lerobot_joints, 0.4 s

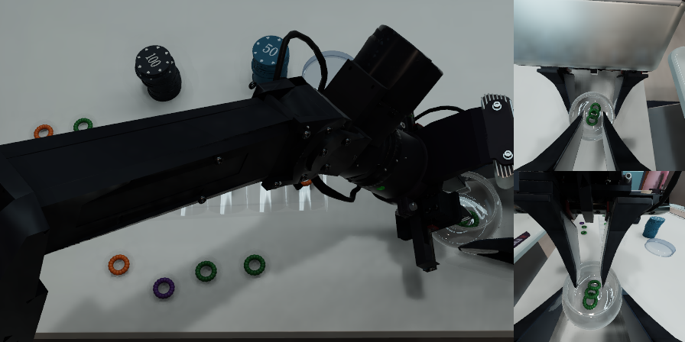R joints -2 111 52 -35 -69 -96, 291 -157 23, 0 93 -36, 100 -1 0, 74. L joints -50 121 88 -22 23 32, 289 -142 52, 1 -67 -75, -100 -3 1, 27. Camera 5 3 685, 45 6 -89, 0 -100 -7
{"right_j1.pos": -2.5, "right_j2.pos": 111.2, "right_j3.pos": 52.2, "right_j4.pos": -34.9, "right_j5.pos": -68.8, "right_j6.pos": -96.4, "right_grip.pos": 84, "left_j1.pos": -50.0, "left_j2.pos": 120.8, "left_j3.pos": 88.5, "left_j4.pos": -22.3, "left_j5.pos": 23.2, "left_j6.pos": 32.0, "left_grip.pos": 31}

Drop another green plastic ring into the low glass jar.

{"right_j1.pos": -2.6, "right_j2.pos": 111.3, "right_j3.pos": 52.4, "right_j4.pos": -35.1, "right_j5.pos": -69.4, "right_j6.pos": -96.3, "right_grip.pos": 37, "left_j1.pos": -50.0, "left_j2.pos": 120.7, "left_j3.pos": 88.7, "left_j4.pos": -21.9, "left_j5.pos": 23.2, "left_j6.pos": 31.9, "left_grip.pos": 29}
